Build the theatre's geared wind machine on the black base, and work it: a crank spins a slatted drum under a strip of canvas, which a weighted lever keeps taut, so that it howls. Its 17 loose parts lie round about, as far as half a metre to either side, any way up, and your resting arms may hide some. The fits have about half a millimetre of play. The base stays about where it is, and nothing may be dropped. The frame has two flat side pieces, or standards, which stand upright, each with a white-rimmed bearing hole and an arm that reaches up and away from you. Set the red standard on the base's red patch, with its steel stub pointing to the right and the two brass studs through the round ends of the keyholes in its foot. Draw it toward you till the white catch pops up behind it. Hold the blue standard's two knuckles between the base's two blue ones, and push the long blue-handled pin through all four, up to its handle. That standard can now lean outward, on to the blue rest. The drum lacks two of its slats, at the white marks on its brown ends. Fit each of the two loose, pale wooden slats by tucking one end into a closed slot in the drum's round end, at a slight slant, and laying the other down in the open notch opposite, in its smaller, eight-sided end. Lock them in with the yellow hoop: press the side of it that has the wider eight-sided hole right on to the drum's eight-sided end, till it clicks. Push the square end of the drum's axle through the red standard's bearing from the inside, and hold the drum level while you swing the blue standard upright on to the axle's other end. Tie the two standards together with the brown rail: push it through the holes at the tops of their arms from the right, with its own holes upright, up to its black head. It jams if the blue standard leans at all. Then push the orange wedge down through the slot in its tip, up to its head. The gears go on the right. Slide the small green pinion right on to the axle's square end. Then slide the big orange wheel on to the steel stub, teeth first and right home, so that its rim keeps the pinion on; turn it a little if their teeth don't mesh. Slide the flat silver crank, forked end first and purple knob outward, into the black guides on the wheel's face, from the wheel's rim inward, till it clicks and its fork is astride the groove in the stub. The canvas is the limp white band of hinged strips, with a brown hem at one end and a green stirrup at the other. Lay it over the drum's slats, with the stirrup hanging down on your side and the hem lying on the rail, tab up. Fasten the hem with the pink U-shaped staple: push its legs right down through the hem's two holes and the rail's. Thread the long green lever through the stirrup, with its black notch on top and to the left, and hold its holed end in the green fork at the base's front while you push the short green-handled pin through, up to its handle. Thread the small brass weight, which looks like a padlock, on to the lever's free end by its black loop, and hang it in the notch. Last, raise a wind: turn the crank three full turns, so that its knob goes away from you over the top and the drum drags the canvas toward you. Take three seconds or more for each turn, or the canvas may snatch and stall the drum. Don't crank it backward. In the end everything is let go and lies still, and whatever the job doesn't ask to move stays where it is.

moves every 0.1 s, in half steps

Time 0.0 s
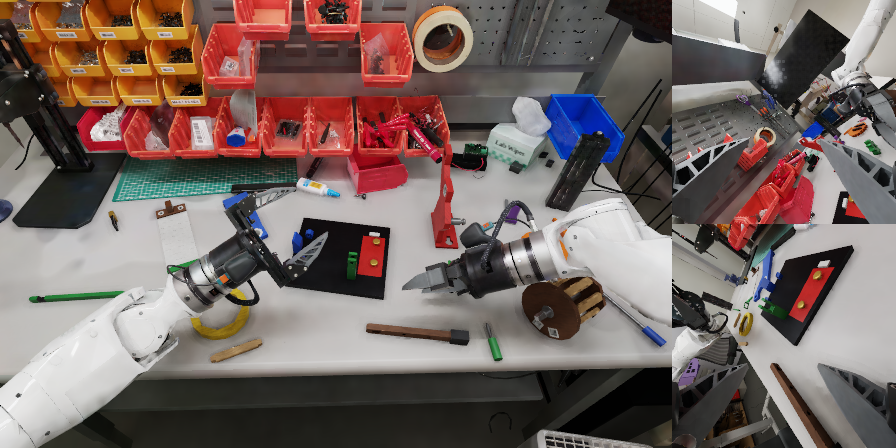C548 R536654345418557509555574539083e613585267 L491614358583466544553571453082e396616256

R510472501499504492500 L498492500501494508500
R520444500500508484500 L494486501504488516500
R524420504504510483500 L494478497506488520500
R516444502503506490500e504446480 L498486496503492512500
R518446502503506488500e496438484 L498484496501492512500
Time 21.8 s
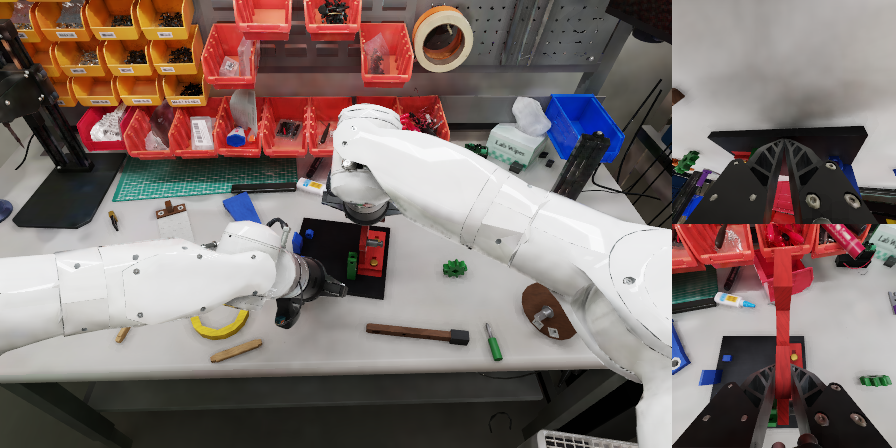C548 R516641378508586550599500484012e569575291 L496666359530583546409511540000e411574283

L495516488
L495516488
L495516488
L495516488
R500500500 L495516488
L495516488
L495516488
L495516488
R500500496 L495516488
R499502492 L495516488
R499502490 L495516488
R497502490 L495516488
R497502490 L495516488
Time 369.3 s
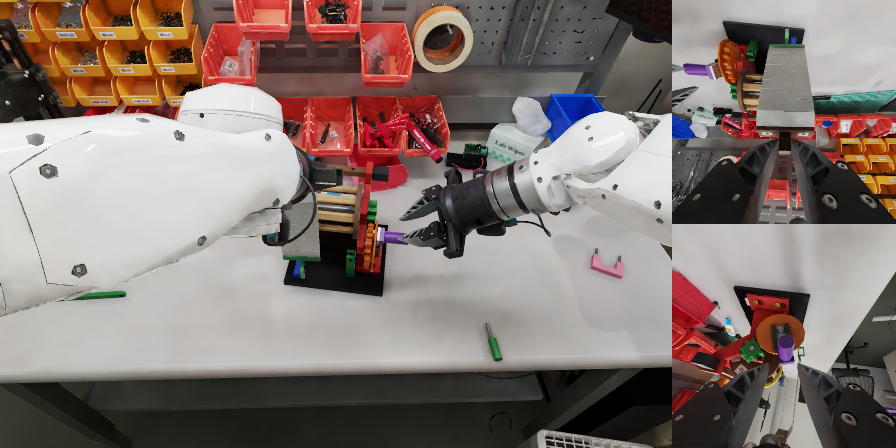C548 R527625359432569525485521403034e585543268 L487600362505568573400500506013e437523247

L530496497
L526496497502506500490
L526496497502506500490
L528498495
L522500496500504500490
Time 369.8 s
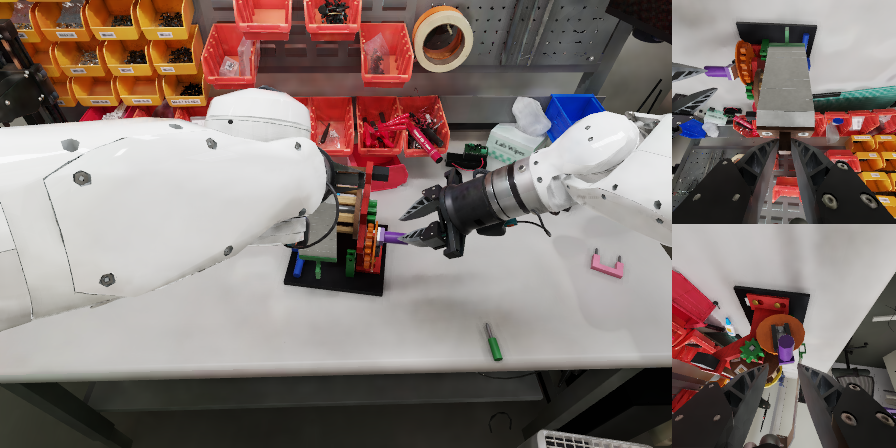C548 R527625359432569525485521403034e585543268 L494599361508567574401499511013e440523247

L518498498
L516498498500504500490
L516498498
L514498499500504500490
L514496501
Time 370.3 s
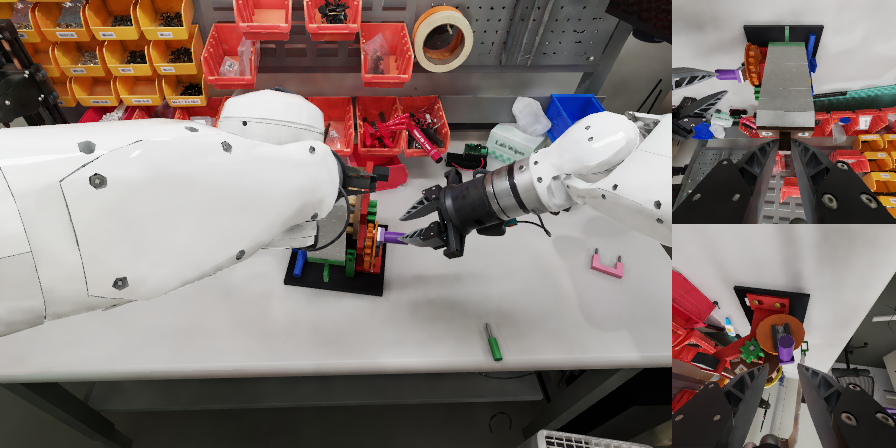C548 R527625359432569525485521403034e585543268 L498599360510567574401499514013e441522248

L508496501e512496495
Le510496495
hold
hold
hold
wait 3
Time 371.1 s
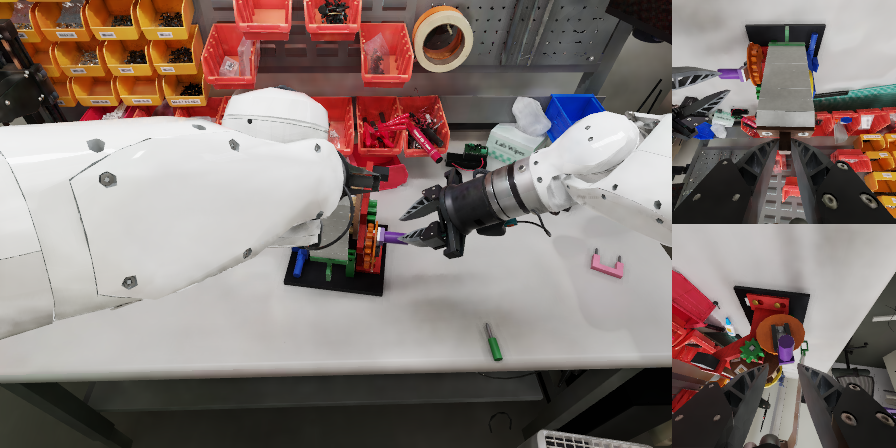C548 R527625359432569525485521403034e585543268 L498598360510567574401499514013e443522248

L503500530502500500490
L508502558
L507504570504500500490
L509504571
L509512569
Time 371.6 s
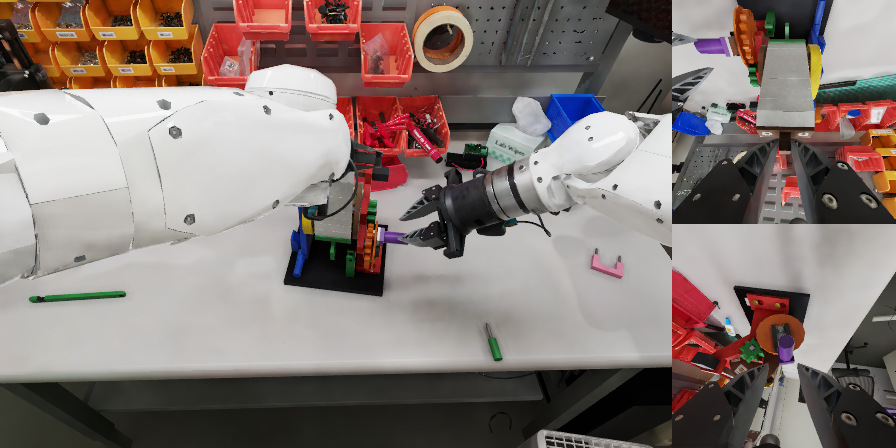C548 R527625359432569525485521403034e585543268 L500599375511565575401499515013e447524258

L509516569
L509526565e539518548
L508530563e541520546
L505536554
L502536544
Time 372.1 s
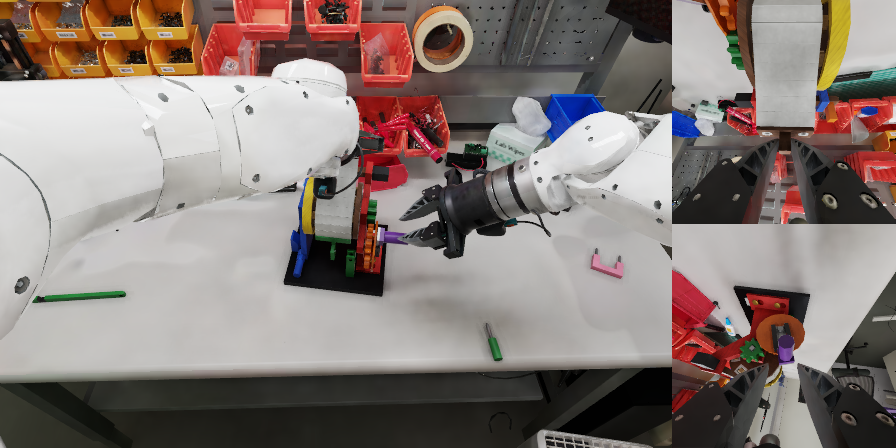C548 R527625359432569525485521403034e585543268 L503606390511565575401499515013e455529270

L503528528
L502524520
L502522516
L501524514
L501518510
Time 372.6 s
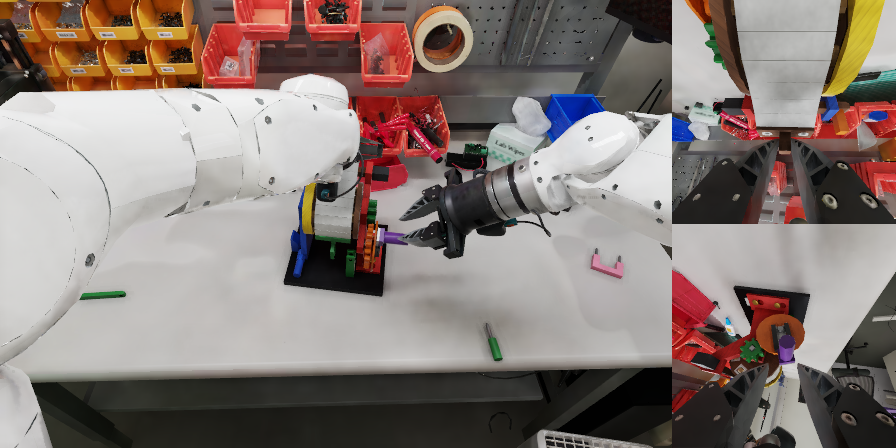C548 R527625359432569525485521403034e585543268 L503612394511565575401499515013e457533275

L501516508
L501514506
L501516506
L501514506
L500516504
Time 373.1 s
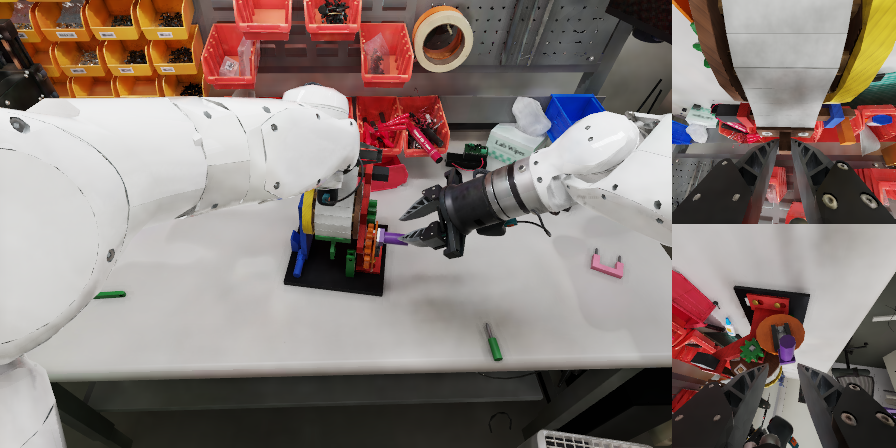C548 R527625359432569525485521403034e585543268 L503616396511565575401499515013e458534277

L500510504
L500504502
hold
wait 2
L498506500496498500490
L496512500490498501490
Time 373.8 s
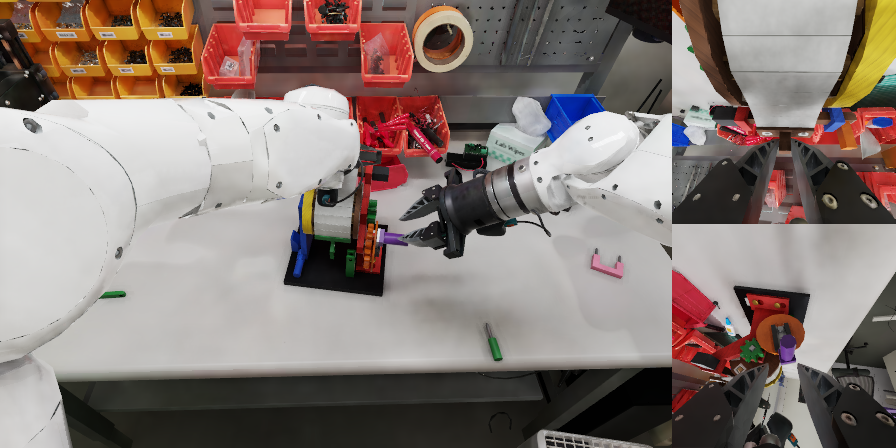C548 R527625359432569525485521403034e585543268 L503617396510567573401499514013e458535278

L496512502490500501490
L500508504
L500508502
L500508500
L500508500
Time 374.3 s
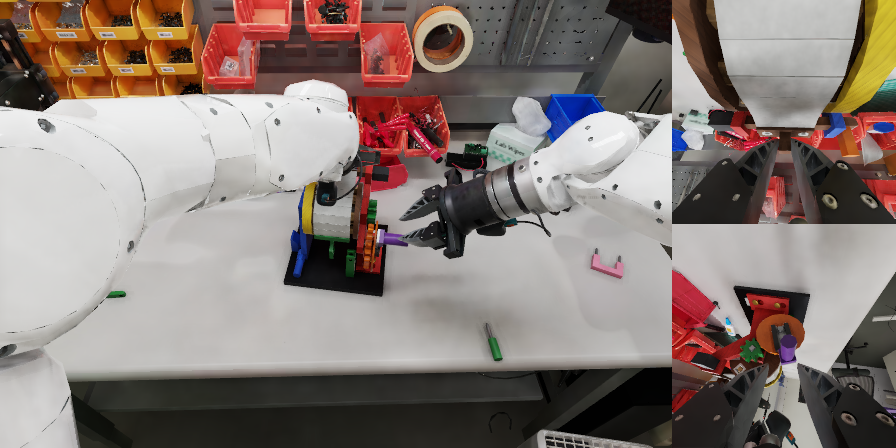C548 R527625359432569525485521403034e585543268 L503619397510569572401500514013e458536279

L500508498
L500506498
L500504498
L500504498
L500504498
L500504498
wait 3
L500502498498500500514
L500502498498500500510
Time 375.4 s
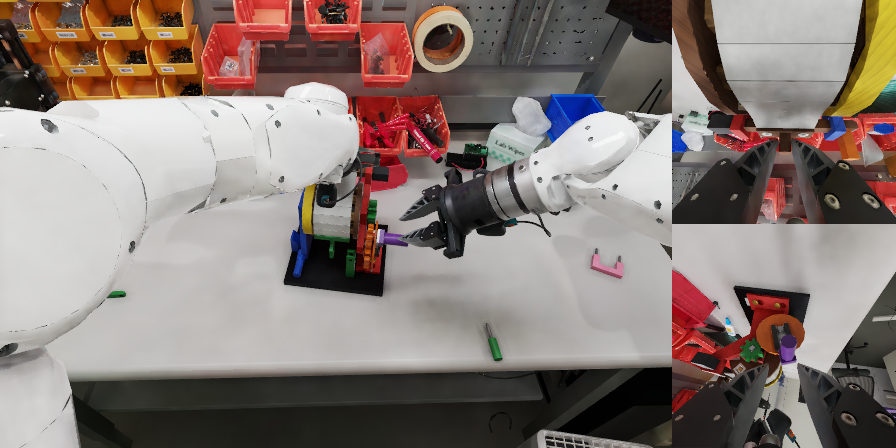C548 R527625359432569525485521403034e585543268 L502620396510570571401499514019e458536279

L500502500498500500507
hold
hold
hold
L499486490502500500500
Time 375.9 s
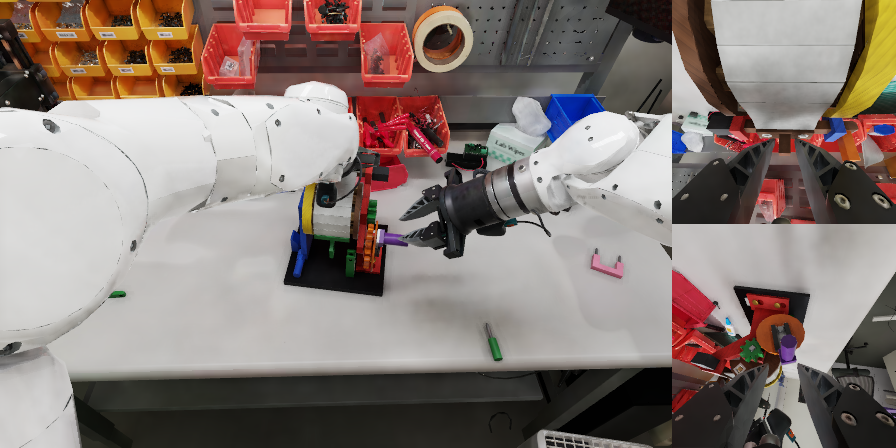C548 R527625359432569525485521403034e585543268 L502620396510570571401499514023e458536279

L498476482
L495464466
L493458454
L497472470
L499494490
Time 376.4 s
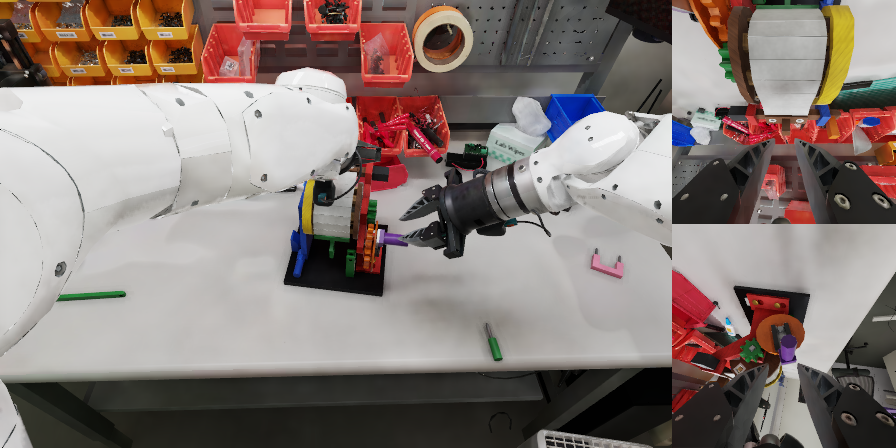C548 R527625359432569525485521403034e585543268 L502612389510569572401499514023e456531272

L498504496
L498502498
hold
hold
hold
R530508501492514497539 L473496489500502502500
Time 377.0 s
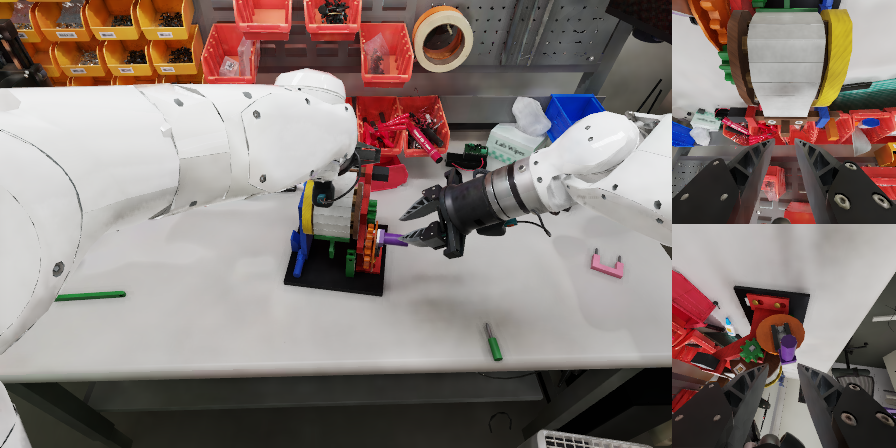C548 R528625359433569526483520403041e585543268 L501612389510569571401499515023e455531272

R559518502485526493539 L446492479499506506500
R549512503489520495525 L452494485496504504500
R541508504492518497505 L452506487497506506500
R549512503489522495500 L442514484495510511500
R555514503487522495500 L434518482493510513500
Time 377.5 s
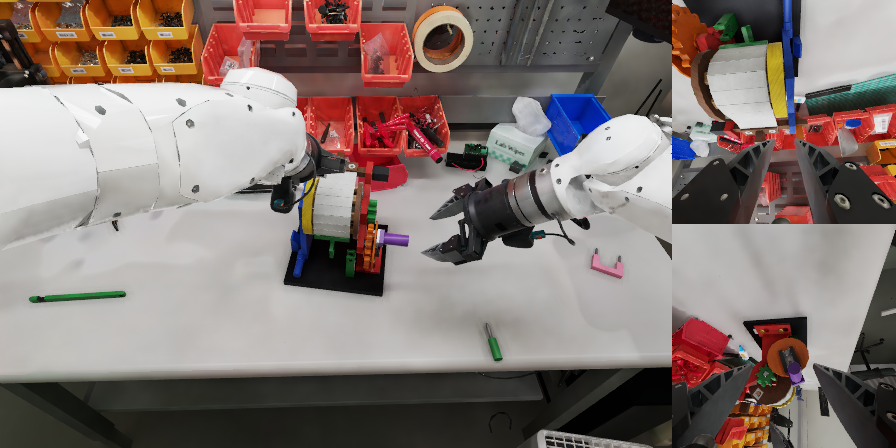C548 R540629359442575530466510407072e586541265 L487613384510572568403492522023e447529267

R551512503490522497500 L436518482493510513500e482494482
R551512503490522497500 L434522480493512513500e482494484
R553514503489524495500 L428522483493512513500
R532508503494516497500 L453514489497506508500
R532508501496514498500 L455514488497506508500
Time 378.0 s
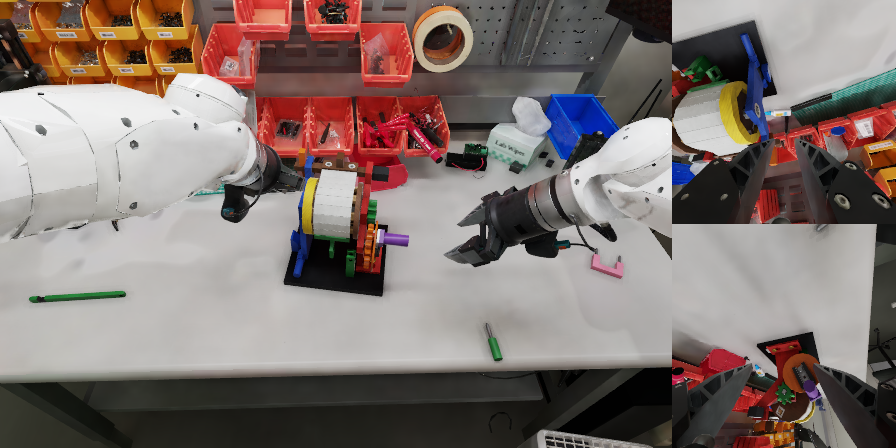C548 R551632360449580533450504413072e587540263 L473618380508577564407484532023e442528264

R542512502492520497500 L444520483495512511500
R555514503490524497500e494494497 L428524483493512513500
R532506503496514498500 L457514488495506507500
R534508503496516496500 L457512488495508507500
R542512502494522497500 L444516485495512511500
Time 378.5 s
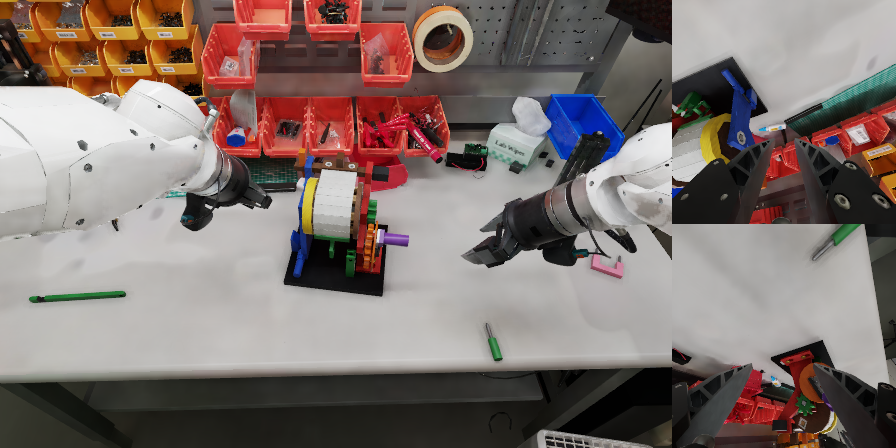C548 R561635360457583536436500423072e586539262 L460622376508581559412477542023e436529262

R552516501491524495500 L426520485493512513500e487502493
R532508501496514496500 L457512490495508507500e498500496
R532508503496514498500 L453510493497506506500
R543512504494522499500 L442514488495512511500
R553516503494526497500 L426520485493514513500
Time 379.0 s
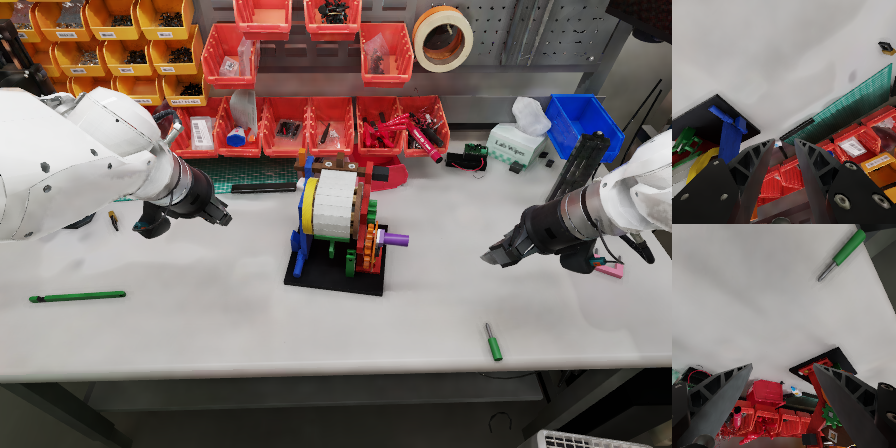C548 R571638361466586538423498436072e587539262 L446627372506584553420473553023e433530261

R532510501496516498500 L455510492497508506500
R532510501496516498500 L455512492497506506500
R544512502496522498500 L442516488495512509500
R554516501496524496500 L426520483493514511500
R534510499498516498500 L453512491497508506500
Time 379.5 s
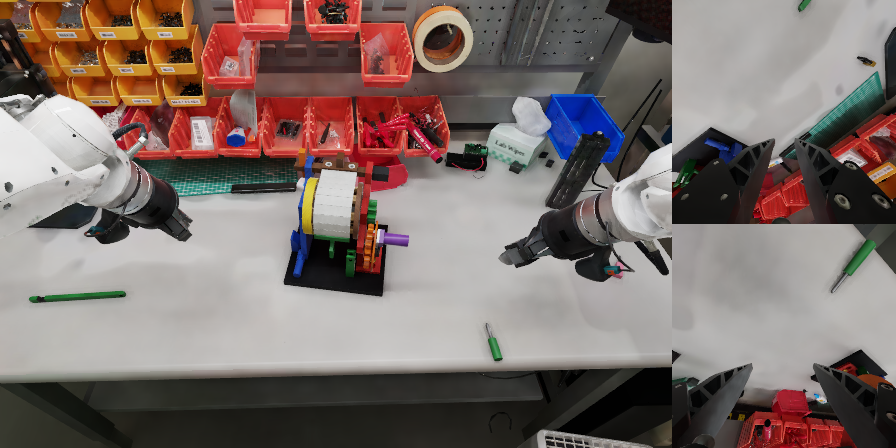C548 R581641361474588540414498450072e587539262 L432632369505587549428470562023e429532262

R532510501498516498500 L455512490497508506500e503502506
R544514502496522498500 L442518486495514509500e501504510
R552516501496526498500 L424522483493514511500
R534512501498516498500 L453514491495508507500
R534512499498516498500 L453514491495508507500
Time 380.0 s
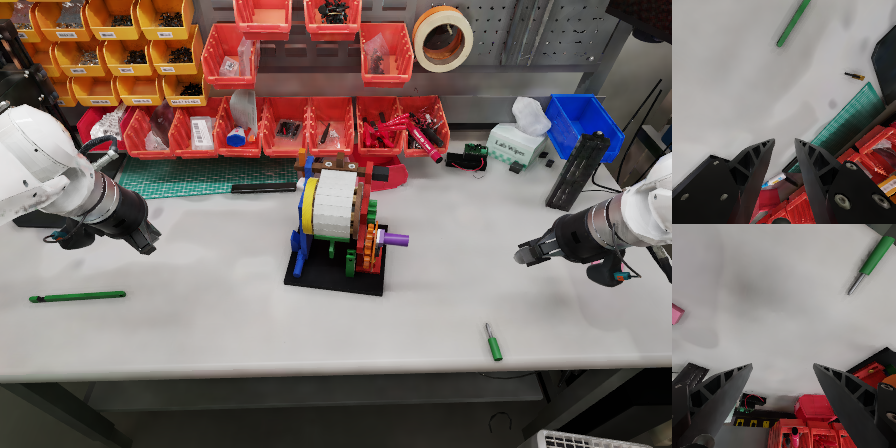C548 R590644362483589542406498465072e588540262 L420636366505590544437469571023e428533263

R544516500498522498500 L442516486495514509500
R552520499498526498500 L426522483493514511500
R532514499498516500500 L453514491495508507500
R534514497498516500500 L453512491494508505500
R544516500498522498500 L442516486495514507500
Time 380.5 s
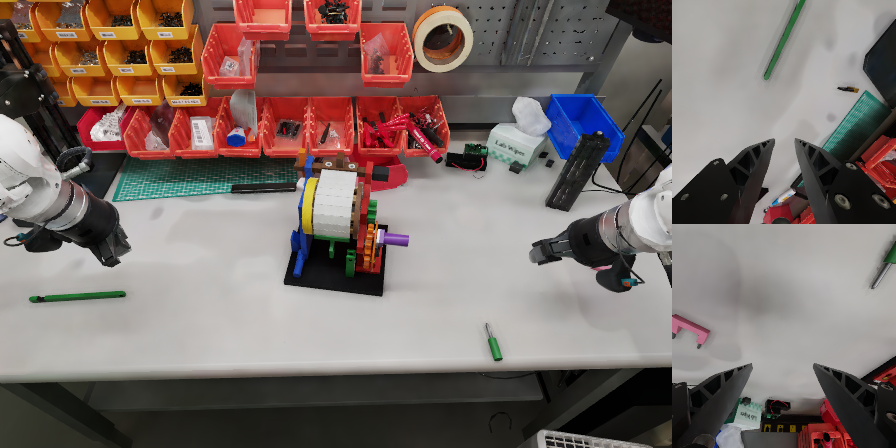C548 R600647362491590543402499482072e589541263 L407640362504592538448469579023e425537266

R554520499498526498500 L426522481493514509500e492518519
R532512499500516500500 L453514489495508507500e500510516
R534512499500516500500 L449512489495508509500
R544514502500522498500 L442514488493514507500
R554520499500526498500 L426522481493514509500
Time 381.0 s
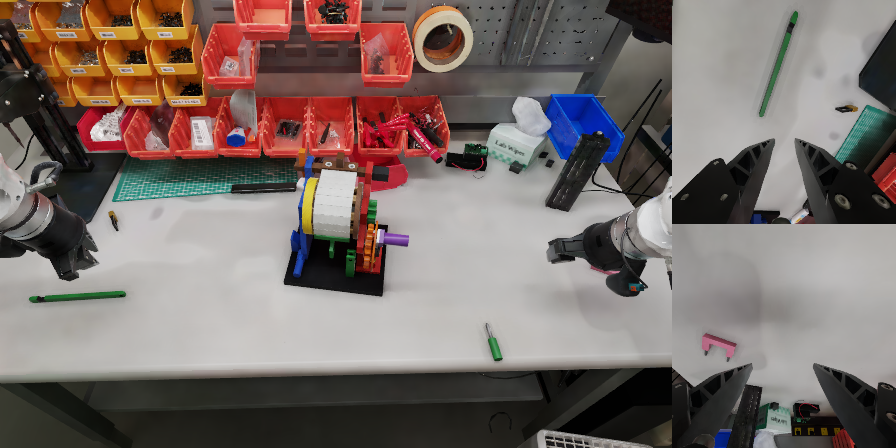C548 R611650363501590544400500501072e590543264 L393645358502595533459471587023e422541270

R534514497500516500500 L451512491497508506500
R534514499500516500500 L455514488494510505500
R544514502502524498500 L442516486493516507500
R554520499502526498500 L426522481493516509500
R534514499502516500500 L453512491496508504500
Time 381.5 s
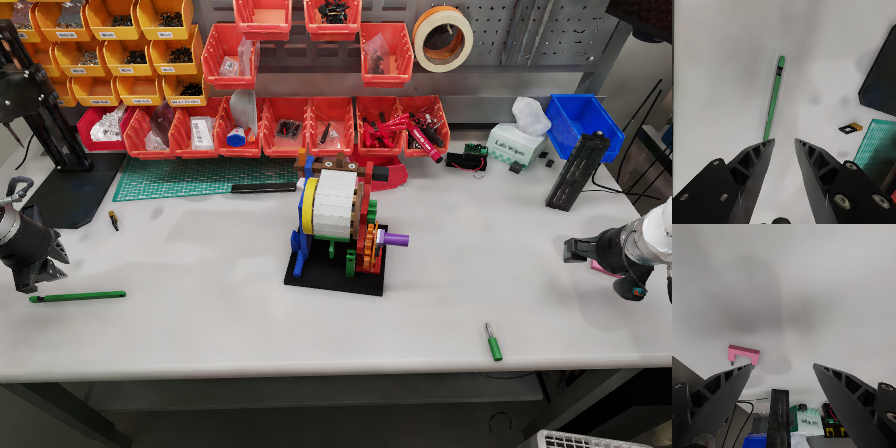C548 R620653363509589544402501519072e591545265 L379649354501596527471474592023e417548273

R534514499502516500500 L453512489494508505500e494526521
R544514500504522498500 L442516488493516507500e491538527
R550518499504524498500 L428520481491514509500
R534514499502516500500 L450512487494508505500
R528512499502512500500 L461508494496508504500
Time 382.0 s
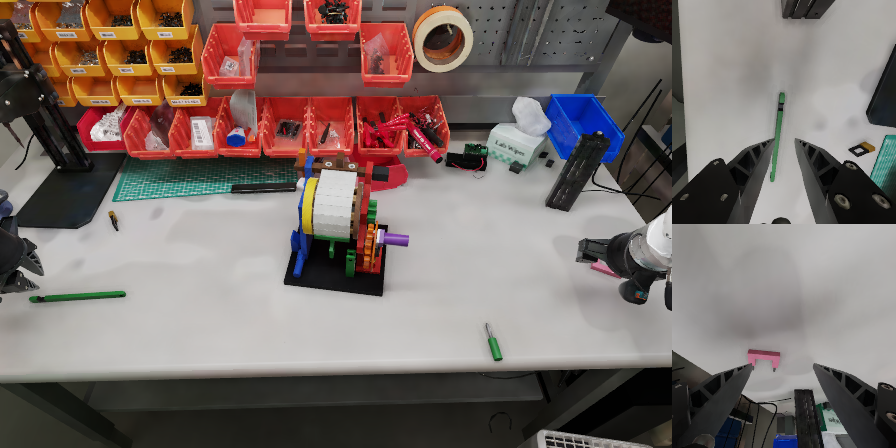C548 R629656364517588545406501534072e592547267 L367653351500598522482479596023e414557277

R528510499502514500500 L465508495496510504500
R528510497500512500500 L465510491496508502500
R522508498502510500500 L471506495498506502500
R520508498502508500500 L478504496498504502500
R516508496500506500500 L482502498498504502500
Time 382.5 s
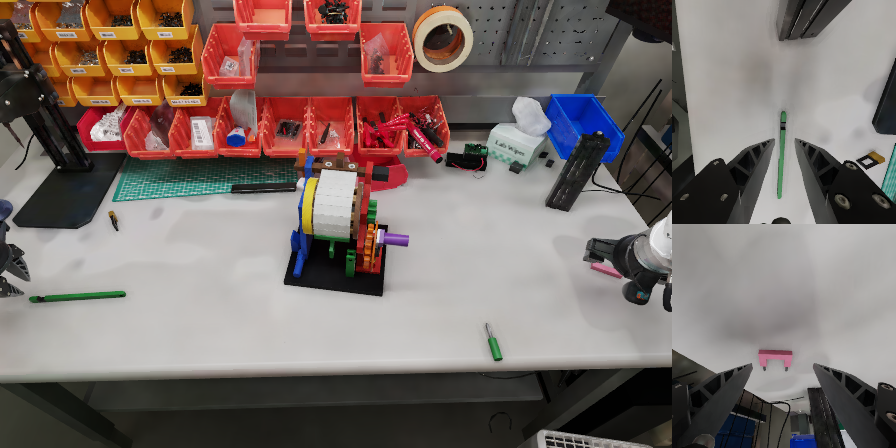C548 R634657364521587545409500542072e593549268 L360656349499598519489481598023e411563279

R516506498500506498500 L484504498498504502500
R514506499500506500500 L486504497
R512506499500506500500 L486502497498504502500
R512506499502506500500 L486502497
R506504499 L490500501
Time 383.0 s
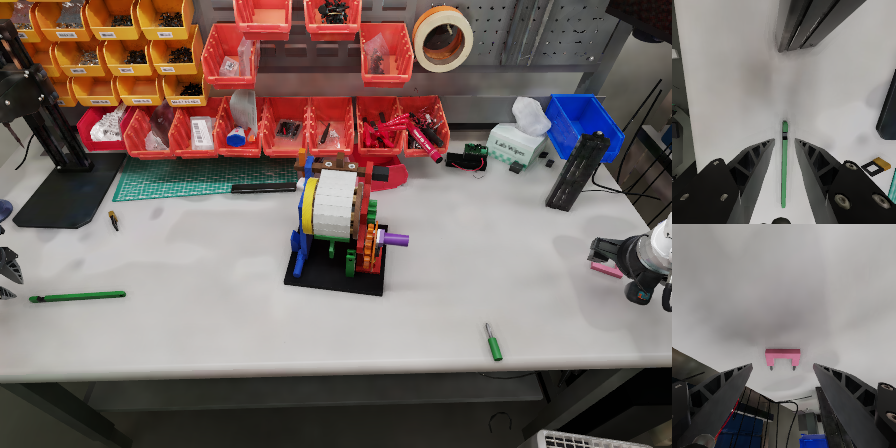C548 R637658364524586545411500546072e593550269 L357657348498598518491482598023e410567280

R502504498 L496500500
R502504498
R502504498
R502502498
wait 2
R505520508
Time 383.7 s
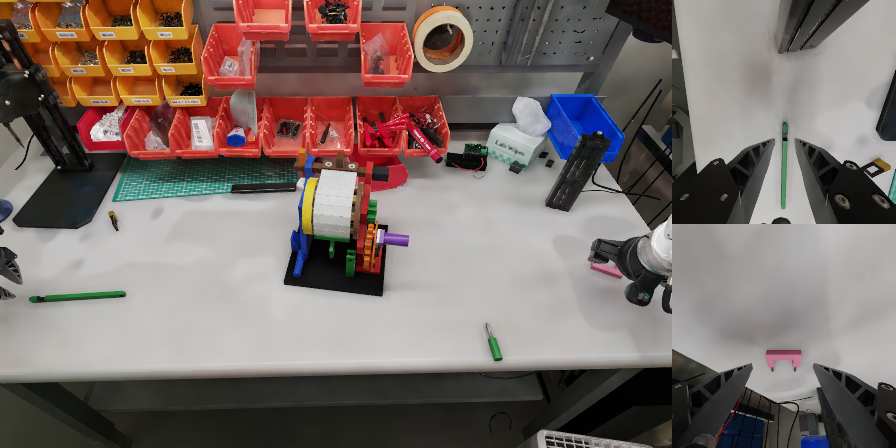C548 R637659364524586545411500547072e594551269 L357657348498598518491482598023e410568280

R508538515
R506546516
R506542516
R506532516
R503526514
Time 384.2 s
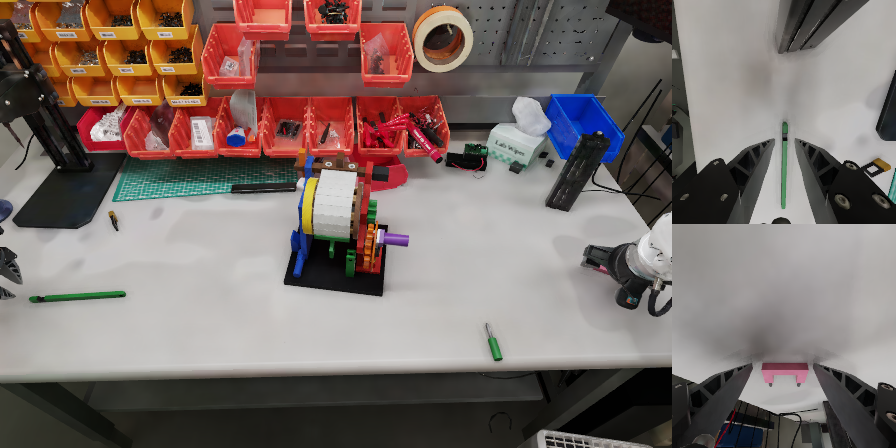C548 R639667368524586544412501547072e595558274 L357657348498598518492482598023e410568280

R501514508498500502460
R498506502498500502460
R498500502500500500460
R498500502500500500460
R498500502500500500460
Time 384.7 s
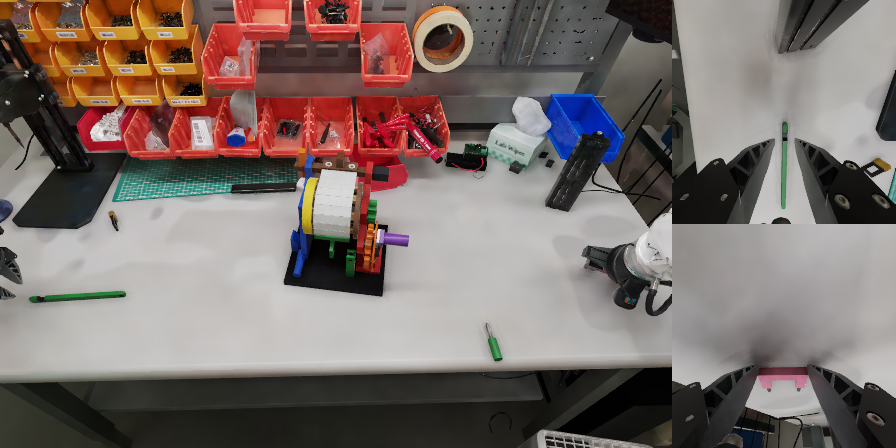C548 R640669368524587544412500547056e595559275 L357657348498598518492482598022e410568280

R496500502500500500460
R496486498
R496472496
R495454492
R495444486
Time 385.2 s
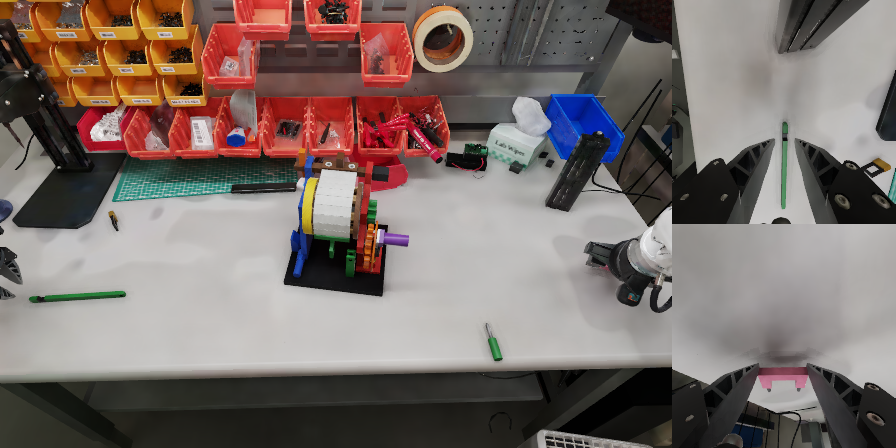C548 R638664367523587543412500547056e594556273 L357657348498598518492482598022e410568280

R497462490
R502482498
R504496498
R502496500
hold
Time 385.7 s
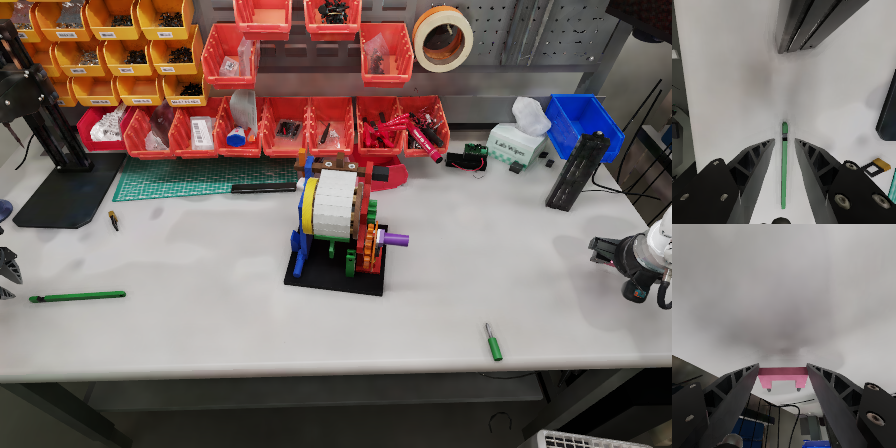C548 R638660366523587544412500547056e594552270 L357657348498598518492482598022e410568280

hold
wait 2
R488470503507512507490
R475438507514524515490
R463416514518528518490
R463416514520528518490
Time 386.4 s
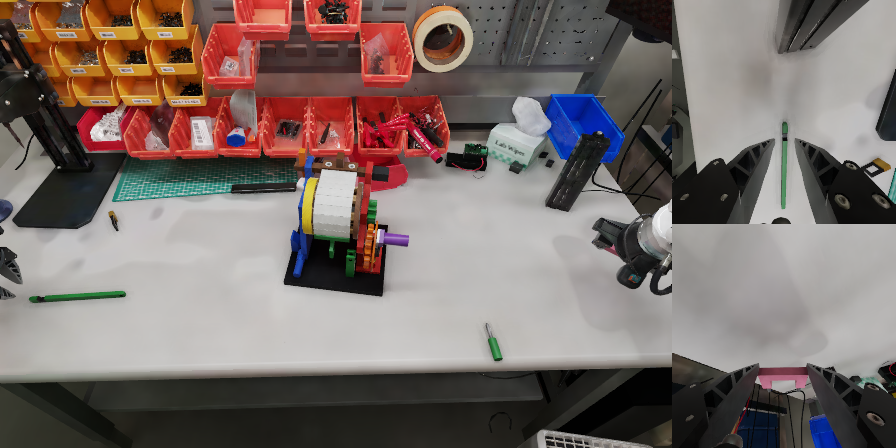C548 R634649366523585547422488561056e593547265 L357657348498598518492482598022e410568280

R463418514518528518490
R463418514518528520490
R463416516518528520490
R463416514518528520490
R463416514518526520490
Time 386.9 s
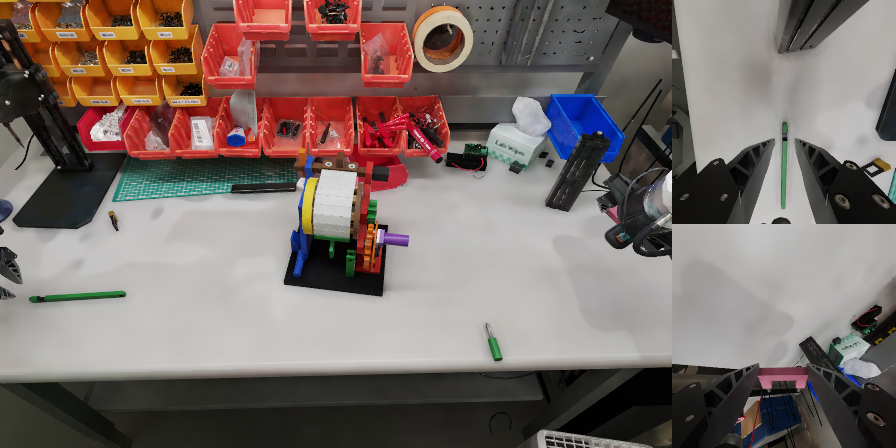C548 R625630368521582553445465576056e592539257 L357657348498598518492482598022e410568280

R461416512516526521490
R463416512516526521490
R461416514518526520490
R463418514516526522490
R461420512516526522490
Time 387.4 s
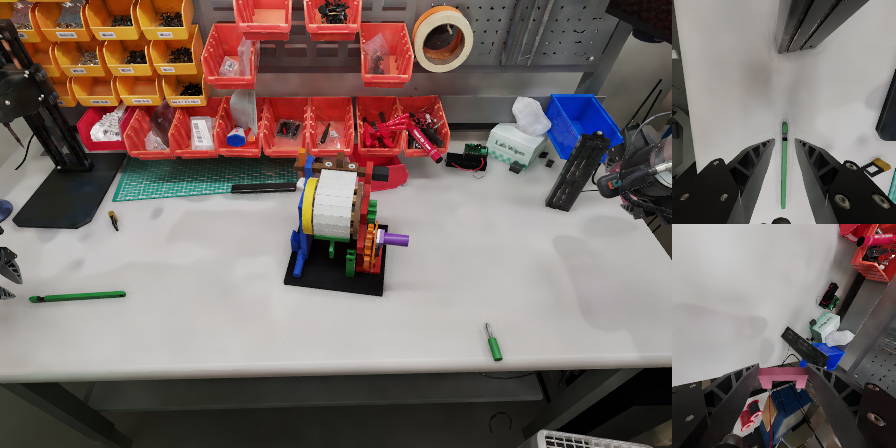C548 R617610370520579558474447581056e590534250 L357657348498598518492482598022e410568280

R461422514518526522490
R453430515516524522490
R441450516514524523490
R432464519516524522490
R423484518514522523490
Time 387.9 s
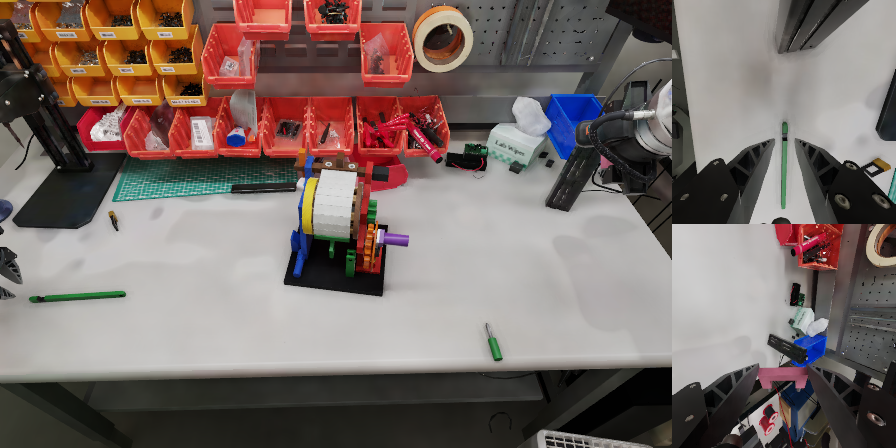C548 R604598374519574565506433574056e588531248 L357657348498598518492482598022e410568280

R421494518512520523490
R443500514510512515490
R445504512508514515490
R435504514510520521490
R441504514508512515490
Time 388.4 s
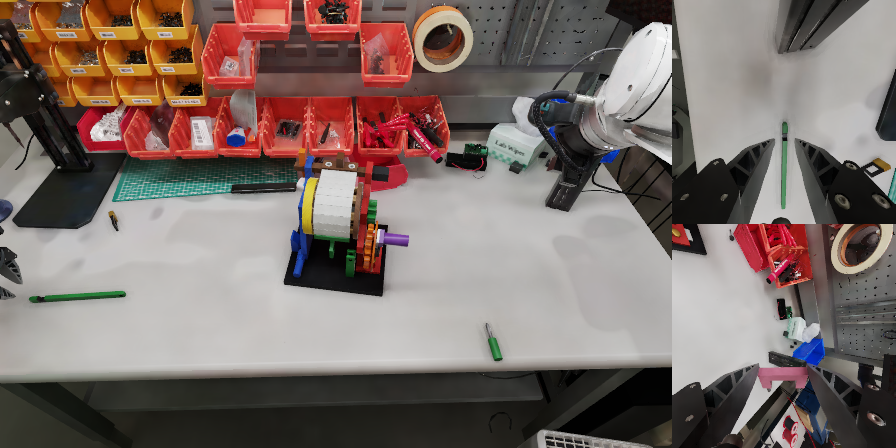C548 R589597377518571569529430565056e586531250 L357657348498598518492482598022e410568280

R443506512508512515490
R435502514510518521490
R441504510508510517490
R443504512508512517490
R437504514510518521490
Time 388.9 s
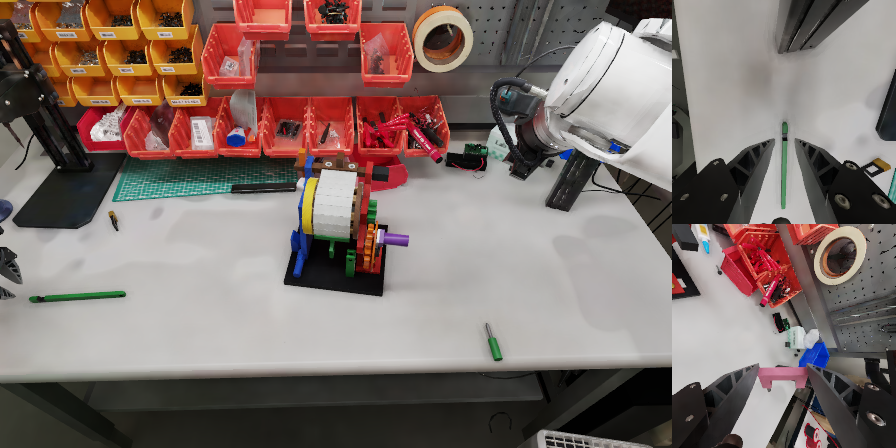C548 R576596381517567572549431553056e585533253 L357657348498598518492482598022e410568280

R443504512508512515490
R443506510506512518490
R435504514508516523490
R445504512508512517490e467496515
R445506512508512517490e459492512
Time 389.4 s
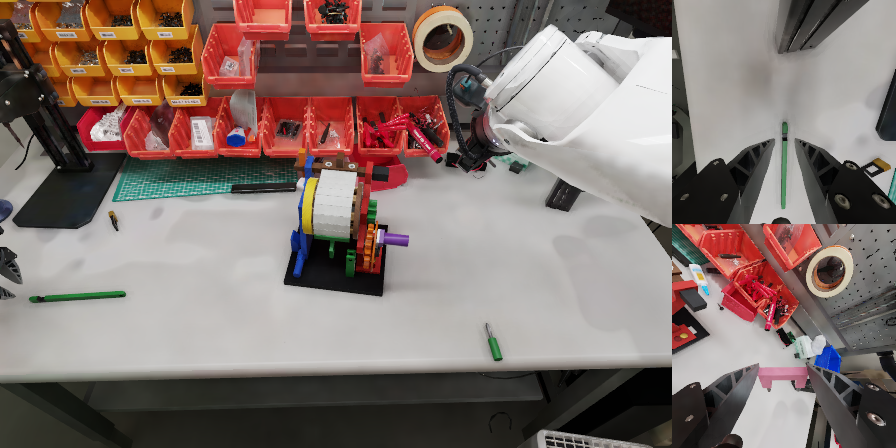C548 R561597384515565575567438541056e582534258 L357657348498598518492482598022e410568280

R441498514510518519490
R449498511508512515490
R443502512508510517490
R435502516508516523490
R443504512506510518490
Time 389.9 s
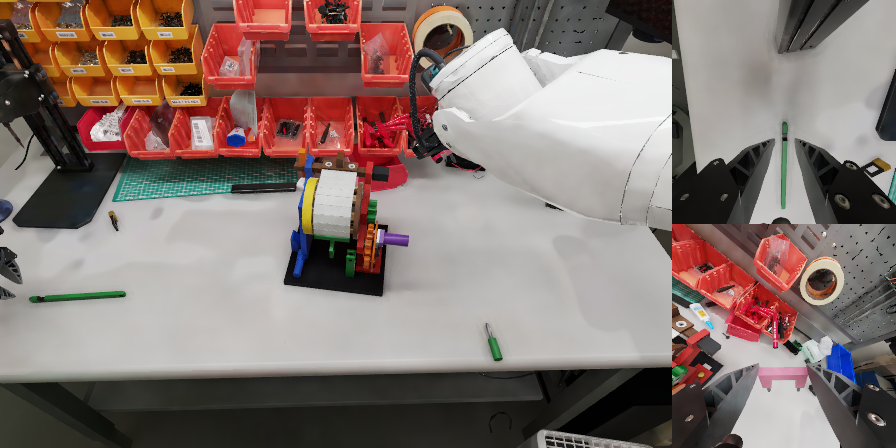C548 R547597387514561578581448526056e574534262 L357657348498598518492482598022e410568280

R443504512508510515490
R437502514510516523490
R443504510506510518490
R445504510506510518490
R435500514511516525490
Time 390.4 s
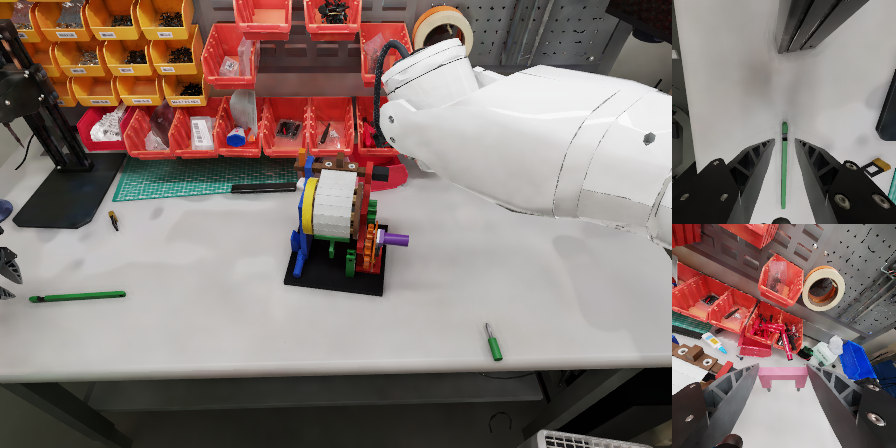C548 R534596390513557581592462512056e567536267 L357657348498598518492482598022e410568280

R443504510506510518490
R443506510506510518490
R435502514509514525490
R443508510506508520490
R445506510506510520490e487530531
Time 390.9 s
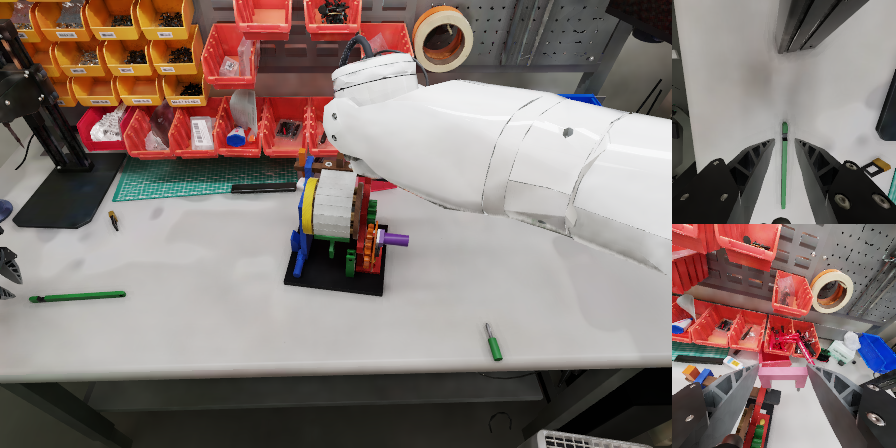C548 R521596393512553584598479499056e560540272 L357657348498598518492482598022e410568280

R437504514507514525490e486540540
R440510508504508522490
R450518507504508518490
R455516509504510518490
R454520507504508516490e489540531
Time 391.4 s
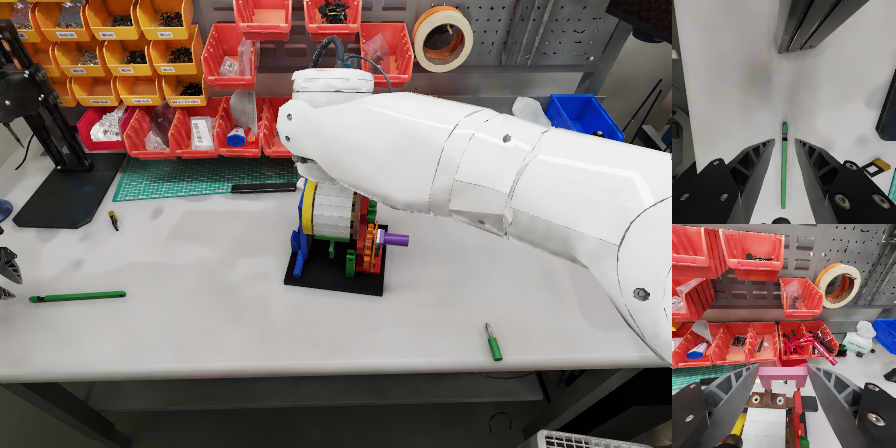C548 R508597396511550586599496489056e556546278 L357657348498598518492482598022e410568280

R474514503501504508490e505536528
R484526500499500506490
R496524502501502506490
R494526501
R496522500
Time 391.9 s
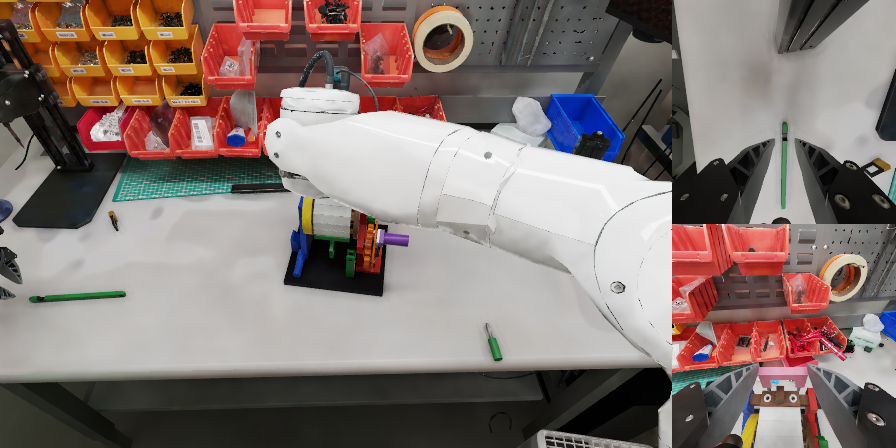C548 R505601396510549586599501488056e556552282 L357657348498598518492482598022e410568280

R494518501500502502490e505522514
R494518501e508524515
R494522501
R498518502498502504490
R500510502
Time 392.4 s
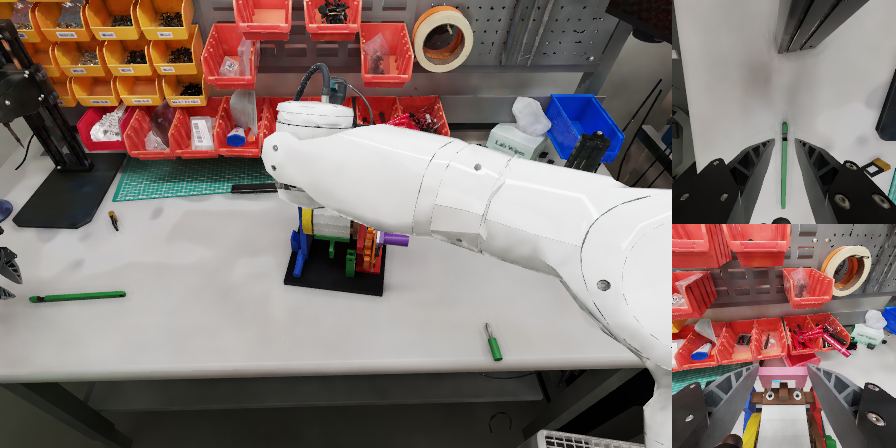C548 R504605397511549586599502487056e556555284 L357657348498598518492482598022e410568280

R500506500
hold
hold
R500508498
R500514498
R502514498
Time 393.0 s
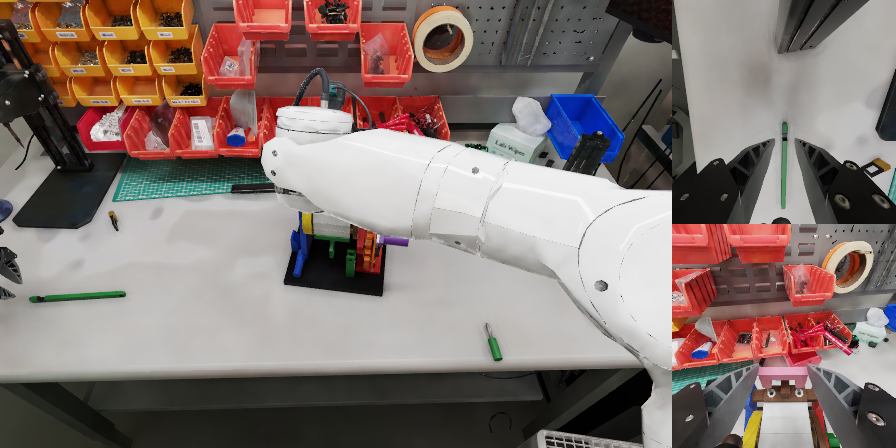C548 R503606396510549586599502487056e556556284 L357657348498598518492482598022e410568280

R504512500
R506510499
R504510500
R504510502
R504510502
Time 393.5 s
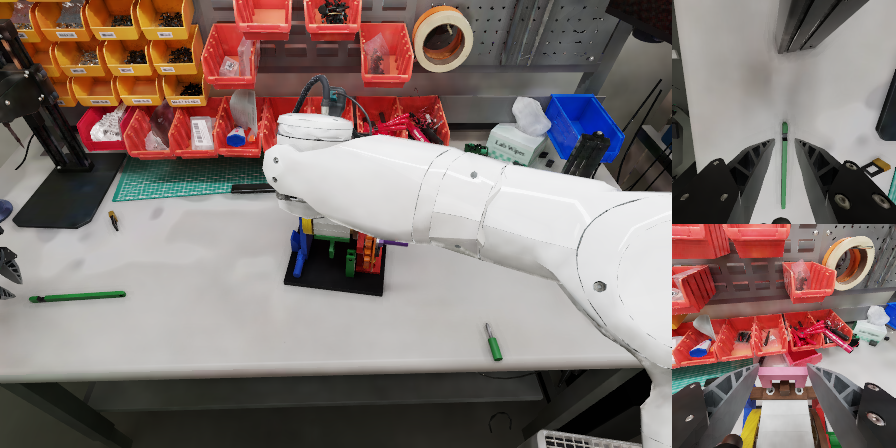C548 R503608396511550586599502487056e557556285 L357657348498598518492482598022e410568280

R504510500
R502510500
R502512502
R502514502
R502516500
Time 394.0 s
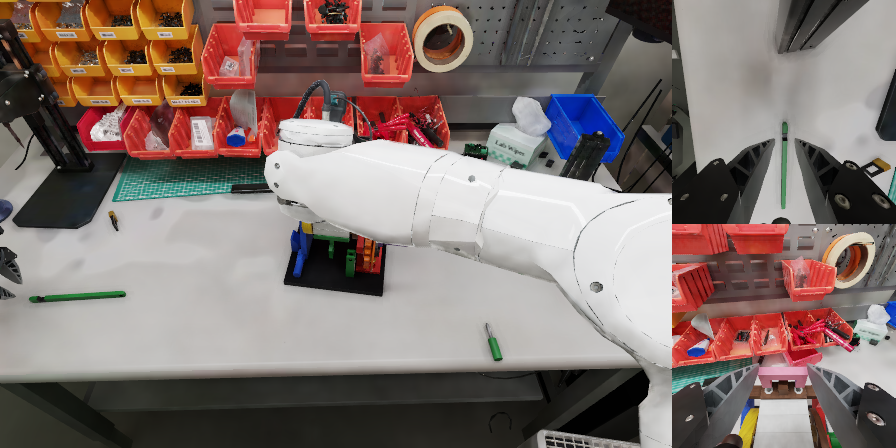C548 R504610396511549586599503486056e557557285 L357657348498598518492482598022e410568280

R500520498
R500522498
R500516500
R500512500
R500510498
